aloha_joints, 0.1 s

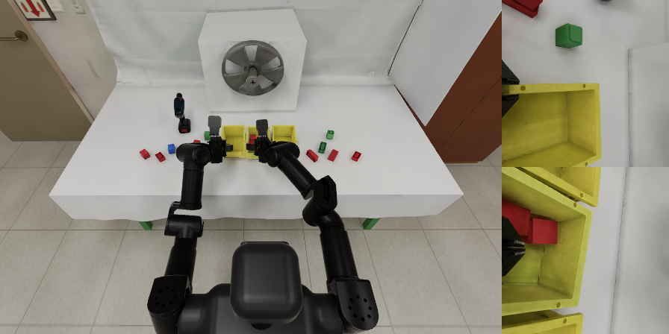R joints -88 -2 79 -36 -97 37 -34, 764 -22 47, 82 11 -56, 12 -99 -1, 0. L joints -65 5 -9 -68 55 81 49, 721 158 71, 77 1 -64, 1 -100 0, 10. Camera -94 18 923, 62 0 -78, -1 -100 -1
[-1.139, 0.085, -0.151, -1.181, 0.957, 1.406, 0.851, 0.10, -1.537, -0.029, 1.372, -0.626, -1.697, 0.644, -0.591, 0.00]

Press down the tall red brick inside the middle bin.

[-1.139, 0.085, -0.151, -1.181, 0.957, 1.406, 0.851, 0.00, -1.537, -0.029, 1.375, -0.626, -1.696, 0.644, -0.589, 0.00]
